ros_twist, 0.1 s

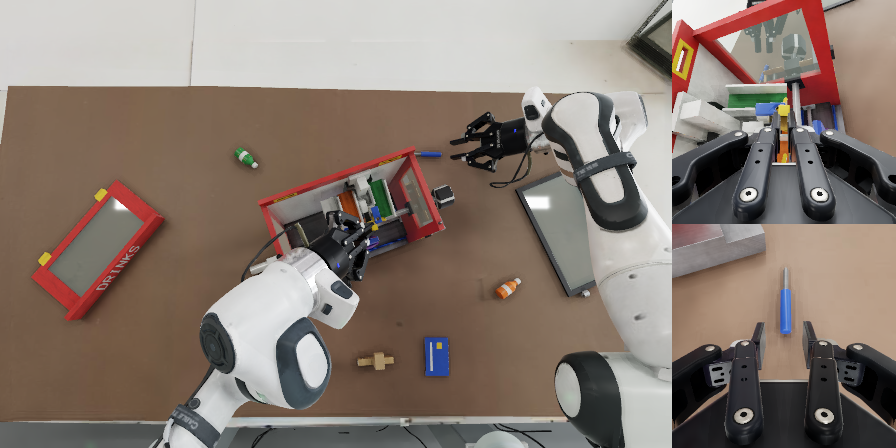R 753 -285 46, 3 72 -70, 100 -3 2, 33. L 538 -51 223, 47 -58 -66, -88 -31 -36, 9. Camera 451 20 890, 14 -2 -99, 0 -100 2

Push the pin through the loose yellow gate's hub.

right_twist: {linear: {x: 0.000, y: 0.015, z: -0.010}, angular: {x: 0.00, y: 0.00, z: 0.00}}
right_gripper: {position: 0.033}
left_twist: {linear: {x: 0.000, y: 0.000, z: 0.000}, angular: {x: 0.00, y: 0.00, z: 0.00}}
left_gripper: {position: 0.000}
